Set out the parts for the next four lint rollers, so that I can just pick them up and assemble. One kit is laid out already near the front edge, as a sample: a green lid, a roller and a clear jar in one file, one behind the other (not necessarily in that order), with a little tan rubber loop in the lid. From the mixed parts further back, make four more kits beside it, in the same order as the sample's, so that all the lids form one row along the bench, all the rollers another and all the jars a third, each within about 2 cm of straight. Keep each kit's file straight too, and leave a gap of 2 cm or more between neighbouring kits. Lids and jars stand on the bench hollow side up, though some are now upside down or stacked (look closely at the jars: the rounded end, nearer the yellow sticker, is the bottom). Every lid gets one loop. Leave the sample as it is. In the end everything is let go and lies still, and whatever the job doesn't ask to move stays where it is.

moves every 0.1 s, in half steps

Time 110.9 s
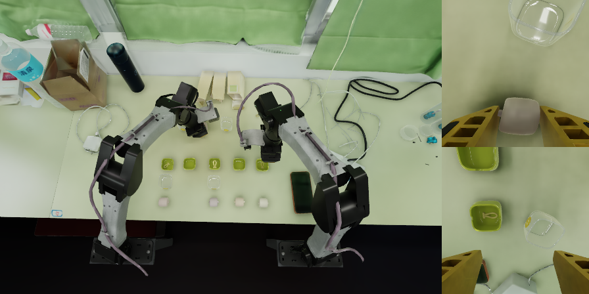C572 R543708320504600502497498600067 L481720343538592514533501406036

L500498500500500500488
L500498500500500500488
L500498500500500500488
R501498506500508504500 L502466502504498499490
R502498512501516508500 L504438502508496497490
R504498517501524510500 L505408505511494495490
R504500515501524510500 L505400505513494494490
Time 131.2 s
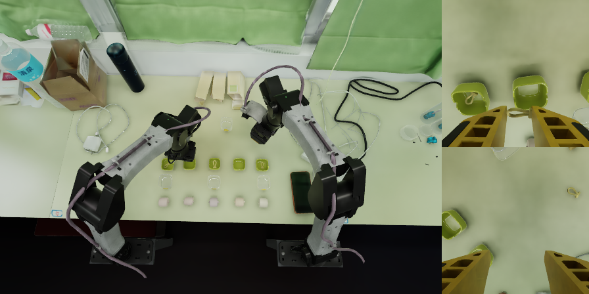C572 R539705333488599508558500581049 L469710310499600496600500492022

R524516569497544494500 L536530472502478498490
R523520571497546492500 L517536480500484500490
R521520575497546492500 L503542488498490500490
R522522569499542494500 L497540490498494502490
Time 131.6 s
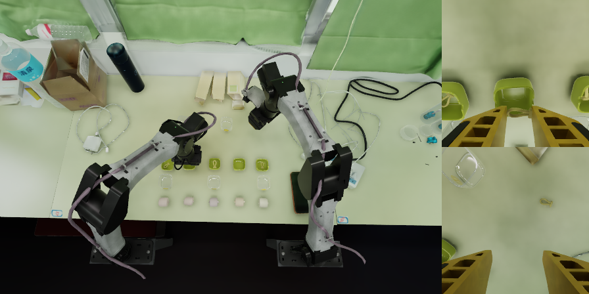C572 R539705344490599510573500569047 L473714308501600498600499498022

R523532559497540494500 L497532490496496501490
R524534551497538494500 L497528490496496503490
R522536549499536492500 L497524490
R523536541497532492500 L497524490
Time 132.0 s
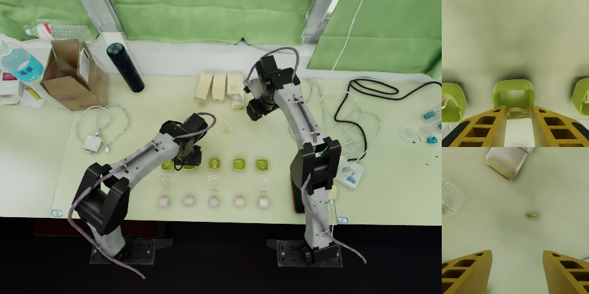C572 R539708351492599510582501557047 L472715308501600498600499499022

R523528529497526492500 L497524490
R521528523499522494500 L497524490
R522530517499518494500 L497520490
R522532515499516494500 L499514494
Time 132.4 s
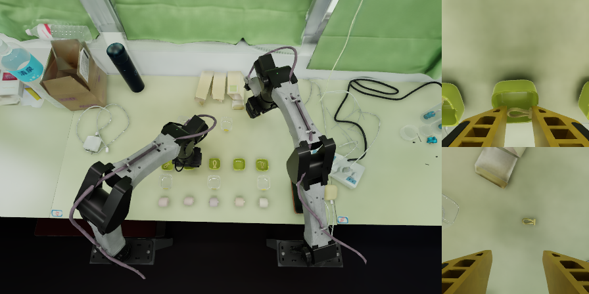C572 R538710353493599509586501551047 L472717307500600496600500500022

R522534517499516492500 L500506498
R520536519499516492500
R520536519501516492500
R521530513499514494500
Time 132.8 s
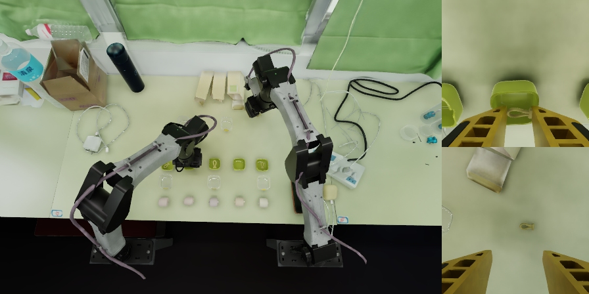C572 R538713355494599510588501547047 L472718307500600496600500500022

R521524509499510494500
R522524505497508494500
R522524505499508494500
R522524505499508494500
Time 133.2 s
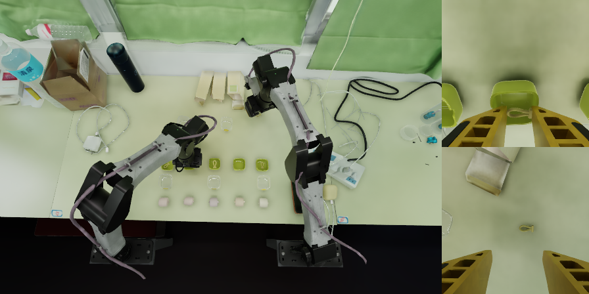C572 R538713356494599511589501546047 L472718307500600496600500500022

R522524503497508492500
R521524497495506491500
R517522496495504493500
R509516495
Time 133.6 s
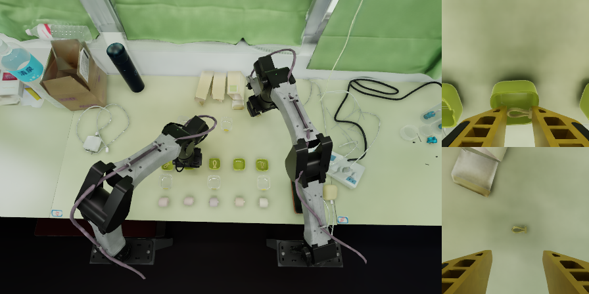C572 R540715356497599511590498543047 L472718307500600496600500500022

R504510497
R500506496
hold
hold
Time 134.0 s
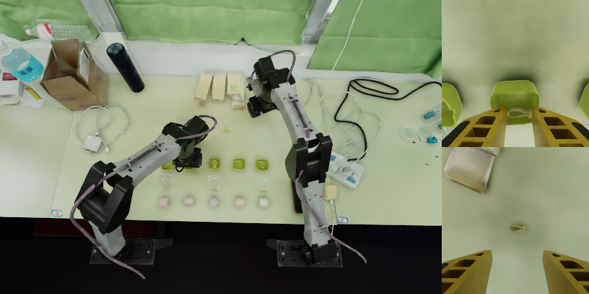C572 R541716355498600509590498543047 L472718307500600496600500500022

hold
hold
R498520504
R497536506
R497536506
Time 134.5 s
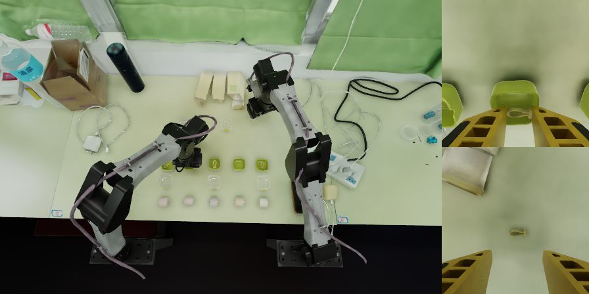C572 R541719356498600510590498543047 L472718307500600496600500500022

R498534504
R497532506
R498532504
R498528502
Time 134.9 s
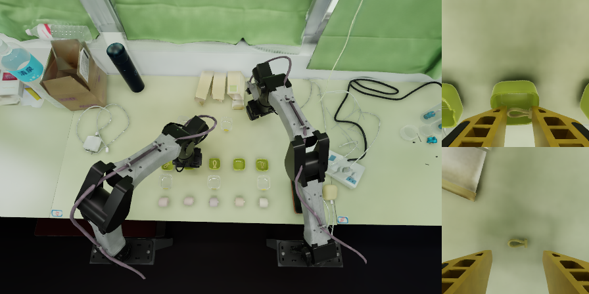C572 R541724356498600510590498543047 L472718307500600496600500500022

R498522502
R498518504
R498518504
R498520502
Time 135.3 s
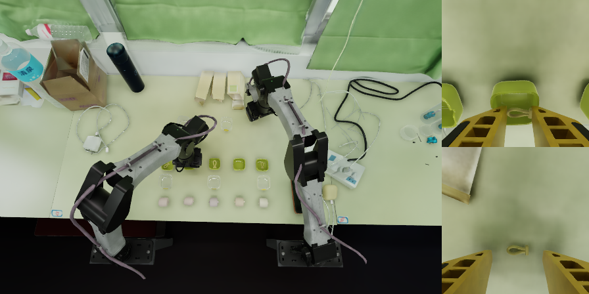C572 R541727357498600510590498543047 L472718307500600496600500500022

R498522500
R500516500
R500508500
R498506502
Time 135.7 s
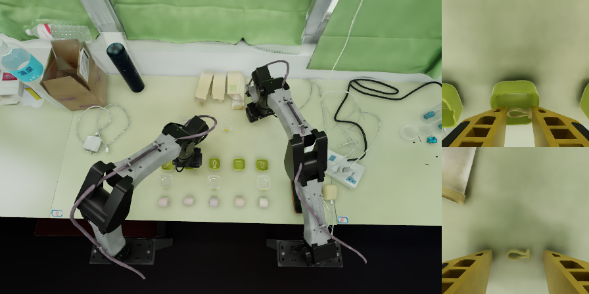C572 R541729357498600509590498543047 L472718307500600496600500500022

R500506502
R498506502
R498506502
R500506502
R500506502
R498506502
R500506502
R500506502
R498504502
R498506502
R498506500500498502468 L500500500500500500514
R500504500500498502468 L500500500500500500510
R502504496498500500484 L500500500500500500505
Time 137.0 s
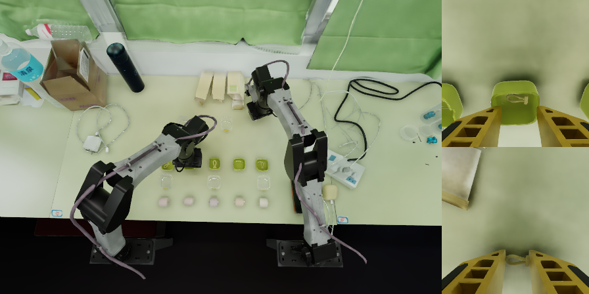C572 R540729357496599511590499543020 L472718307500600496600500500032

R505504495498500498495
R505506495498500498495
R505504495498500498495
R505504495498500498505
R502468500502500500500 L507462511507500495500
R501434508508500501500 L515424524513500490500
R501428504506500501500 L513408522511500491500
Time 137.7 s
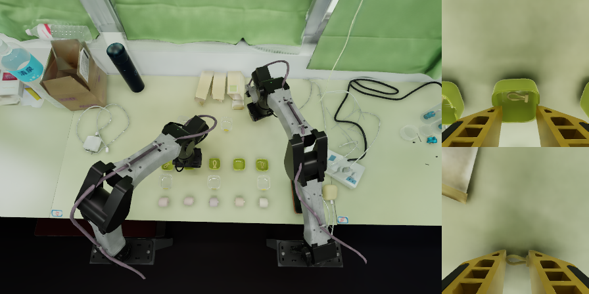C572 R541728355498600507590499543020 L472716307499600496600501500031

R499424508508500501500 L515400522513500490500
R496424516510500503500 L512406520513500490500
R496428516510500503500 L510418515511500491500
R496438520512500503500 L508432513511500491500
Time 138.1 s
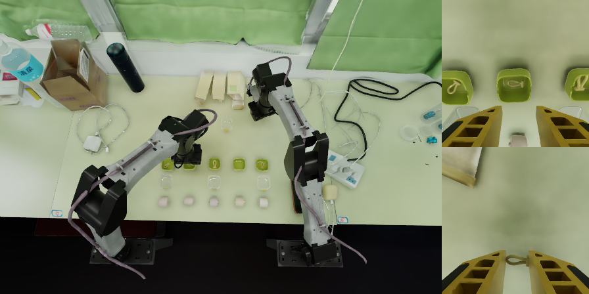C572 R541723354499600505590499543020 L473709308500600496600500500031

R496454520512500503500 L507438511509500493500
R496462518512500503500 L503438506507500495500
R494462517512500503500 L503438508507500495500
R494460517512500503500 L505440509507500495500
